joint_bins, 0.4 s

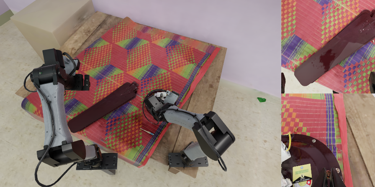R joints 39 82 40 -27 53 62, 292 -174 104, 67 -48 -57, -57 -82 4, 7. L joints 13 78 99 -83 6 12, 281 286 325, 48 1 -88, -1 -100 -1, 98. Camera -149 -10 923, 53 1 -85, -1 -100 -2

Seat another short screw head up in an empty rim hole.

138 133 113 137 139 125 4 128 128 128 128 128 128 255
